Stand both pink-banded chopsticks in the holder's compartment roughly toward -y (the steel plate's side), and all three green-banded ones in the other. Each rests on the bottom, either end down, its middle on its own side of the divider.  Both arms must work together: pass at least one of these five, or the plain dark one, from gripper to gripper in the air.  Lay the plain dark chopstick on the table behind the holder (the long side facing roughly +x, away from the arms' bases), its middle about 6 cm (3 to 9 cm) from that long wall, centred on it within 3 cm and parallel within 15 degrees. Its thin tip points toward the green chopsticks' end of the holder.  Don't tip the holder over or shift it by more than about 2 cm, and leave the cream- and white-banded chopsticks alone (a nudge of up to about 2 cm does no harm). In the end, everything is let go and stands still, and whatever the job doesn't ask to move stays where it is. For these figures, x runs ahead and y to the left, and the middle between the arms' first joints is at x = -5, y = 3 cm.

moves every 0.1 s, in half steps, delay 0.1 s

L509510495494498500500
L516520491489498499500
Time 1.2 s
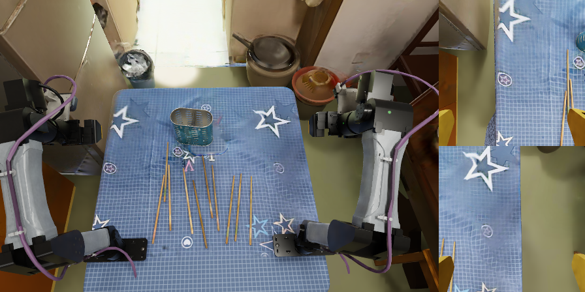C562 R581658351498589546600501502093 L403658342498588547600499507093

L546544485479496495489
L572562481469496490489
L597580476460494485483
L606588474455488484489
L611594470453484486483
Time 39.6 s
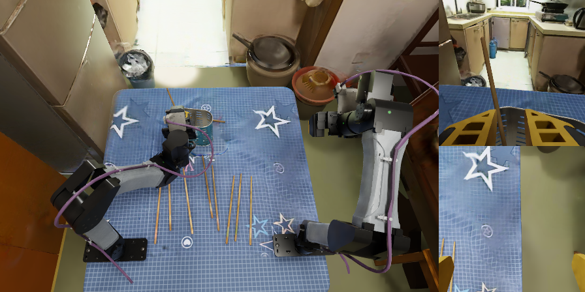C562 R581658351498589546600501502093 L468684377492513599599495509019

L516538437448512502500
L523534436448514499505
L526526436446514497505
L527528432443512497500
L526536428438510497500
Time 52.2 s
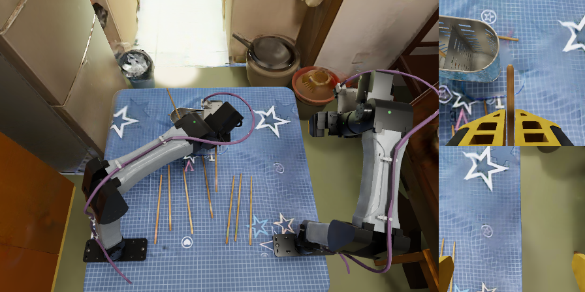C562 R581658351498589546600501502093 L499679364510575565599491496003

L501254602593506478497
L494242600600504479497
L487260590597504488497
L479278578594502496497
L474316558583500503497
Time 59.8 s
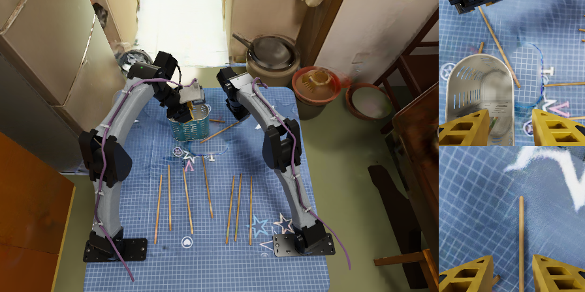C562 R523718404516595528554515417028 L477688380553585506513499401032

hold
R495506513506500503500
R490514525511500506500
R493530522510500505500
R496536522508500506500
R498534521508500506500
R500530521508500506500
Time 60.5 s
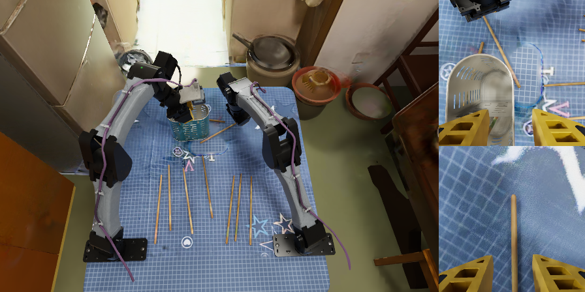C562 R523726403517595525555512417028 L477688380553585505513499401032

R500524521508500506500
R500520521508500506500
R499512520508500506500
R501512518507500505500
R502514517506500503500
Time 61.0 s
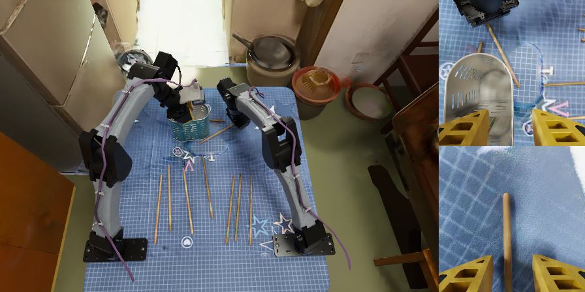C562 R524730402517595525555512417028 L477688379553585505513498401032

R503516516504500504500
R502516514
R502514514
R502516514
R502516514
R502516514
R502516514
R502516514
R502516514
R501504513
R500490508
R500492508
R499494511504500504500
R498496513504500504500
R499500511504500504500
R499500511504500504500
R498498513504500504500
R499500511504500504486
R498500513504500504486
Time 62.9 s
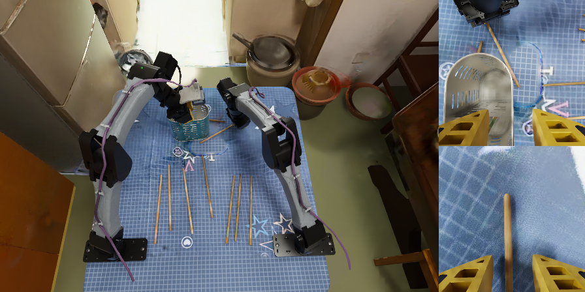C562 R524730402518595525555512417022 L477688379553585505513498401032

R499500511504500504479
R498500510504500504486
R500500506
R500500506
R501500504
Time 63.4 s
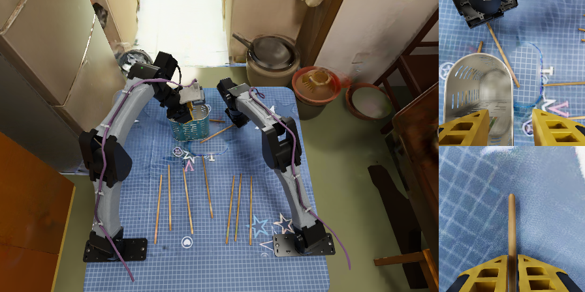C562 R524731403517595526555513417004 L477688379553585505513498401032

R501500504
R504492496
R509484492
R520466474
R530446459
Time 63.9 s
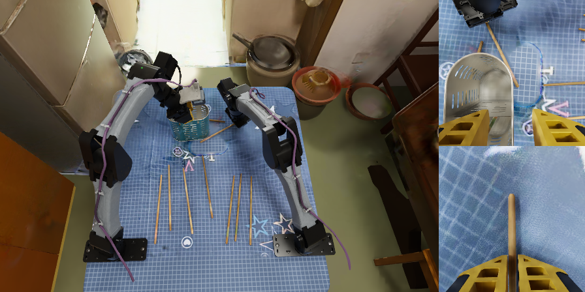C562 R524731403516595528554515417004 L477688379552585505513498401032

R541428447
R535412452
R521410470507498505498
R509418481508498506498
R502438490507498505498
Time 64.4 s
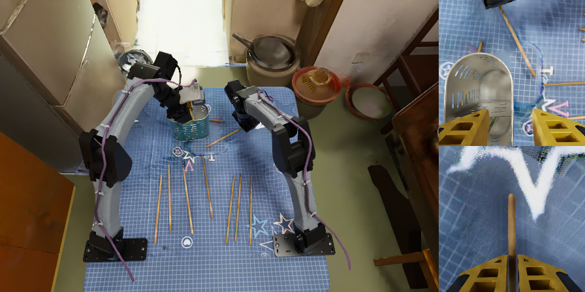C562 R531723395517595526554513417004 L477688379552585505513498401032

R502458490
R500464492
R502464493
R499462496
R500462494
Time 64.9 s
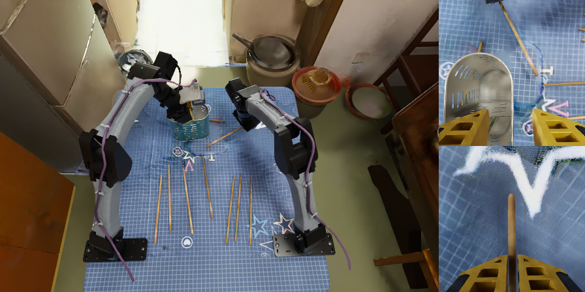C562 R531722394517595526554513417004 L477688379552585505513498401032

R500464494
R500470494
R500486494
R499500496
R499506499
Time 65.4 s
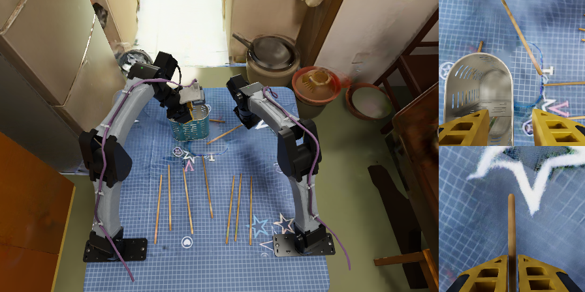C562 R531717394516595528554516417004 L477688379552585505513498401032

R499506501
R497506503
R498504504
R498504504
R498504504
R498504504
R498504504
R498504504
R498504504
R500504503
R499506501
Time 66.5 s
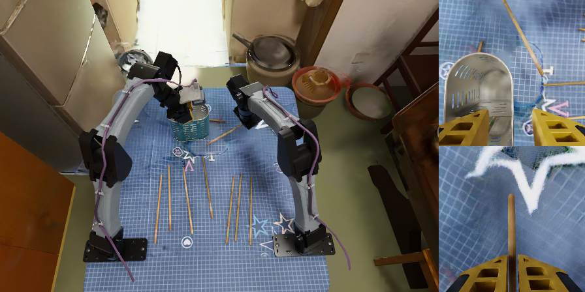C562 R531717394516595528554515417004 L477688379552585505513498401032

R499506501
R500506500
R500506500
R500506500
R500506500
R500504500
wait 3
L508504515509500498500
L517510531516500494500
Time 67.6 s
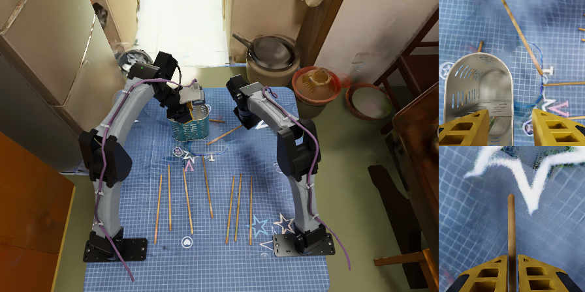C562 R531717394516595527554515417004 L477689379552585505513498401032

L520528528514500495500
L521540524512500495500
L521544514509500498500
L525540510506500497500
L525528510506502497500
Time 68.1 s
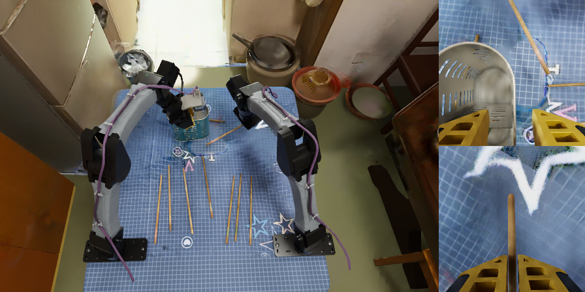C562 R531717394516595527554515417004 L477699379552586504514496401032

L524518508507502496500
L518514508506500497500
L514514504
L514502506506502497500
L511500506
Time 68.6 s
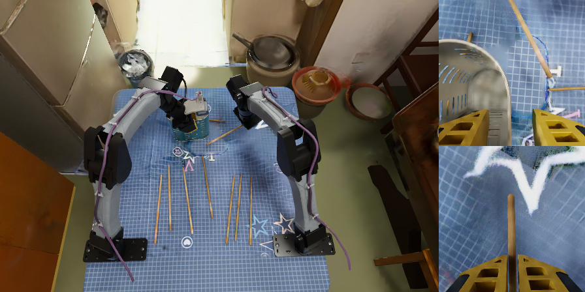C562 R531717394516595527554515417004 L479703379552585504513496401032

L510498508504502499487
L510498508504500499487
L510498508504502499483
L510498508504502499490
L510498508504502499492
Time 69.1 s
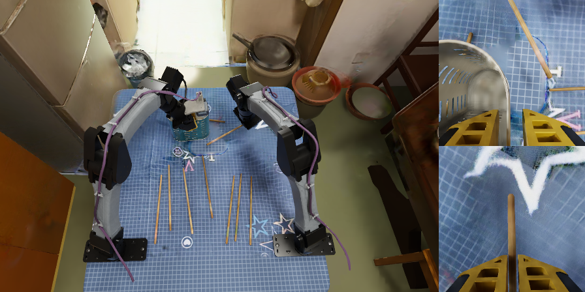C562 R531717394516595527554515417004 L479703379552585504513496401009

L510498508
L507498507504500499492
L505498506503500497494
hold
hold
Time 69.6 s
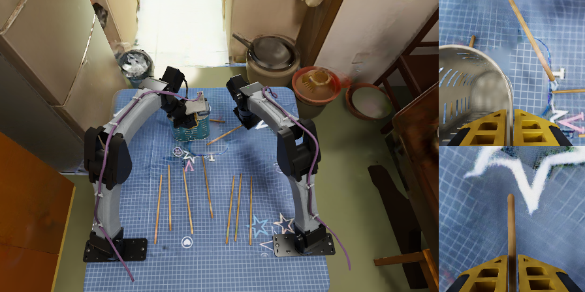C562 R531717394516595527554515417004 L480702380552585505513498401002

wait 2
L501498499500502500498
L503496497
L502498493500508500498
L502498487500514500498
L502496482500520500498
L503496476499524499498
L501498472499528499498
L502500469496530498498
L500504467494528500498
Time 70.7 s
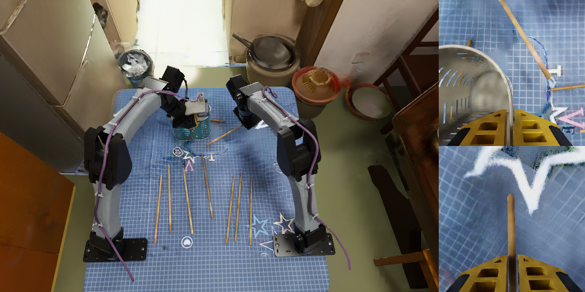C562 R531717394516595527554515417004 L480701378552585502504500400002

L500506470494528500498
L500512473494522500498
L501514475492520500498
L501516477492514500498
L501516480492512500498
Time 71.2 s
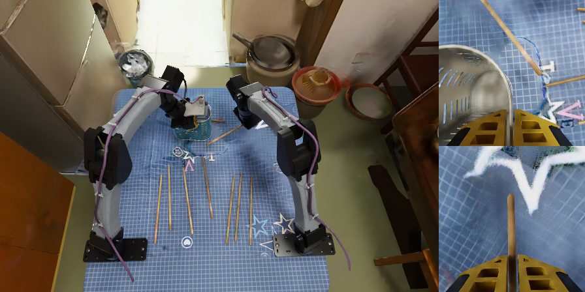C562 R531717394516595527554515417004 L480700376553585499495502400002

L501516483492510500498
L501516483492508500498
L502516485490508501514
L501514486492506500506
L501512489492504500507
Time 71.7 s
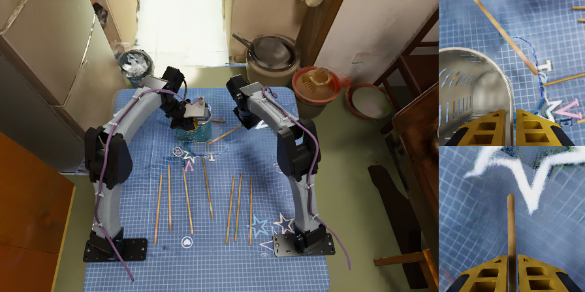C562 R531717394516595527554515417004 L480701375554584497491502400009

L498512489493502501500
L496512490493500504524
L496510496494500503521
L497508497497498503511
hold
